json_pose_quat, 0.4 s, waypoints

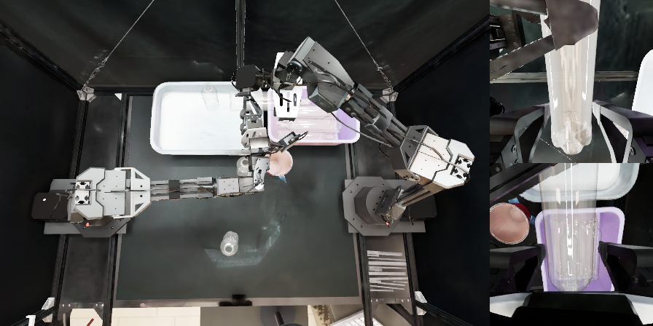R 267 -112 281, 8 -1 -100, 100 -2 8, 59. L 266 -20 286, 100 5 0, -1 1 -100, 50. Camera -2 0 857, 18 -3 -98, 0 -100 3
{"right": {"position": [0.267, -0.112, 0.281], "rotation": [0.030, 0.714, 0.698, 0.027], "gripper": 0.059}, "left": {"position": [0.266, -0.020, 0.286], "rotation": [0.513, -0.509, 0.493, -0.484], "gripper": 0.050}}

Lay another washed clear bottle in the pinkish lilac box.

{"right": {"position": [0.266, -0.112, 0.282], "rotation": [0.030, 0.715, 0.698, 0.025], "gripper": 0.025}, "left": {"position": [0.266, -0.021, 0.287], "rotation": [0.511, -0.510, 0.492, -0.485], "gripper": 0.029}}
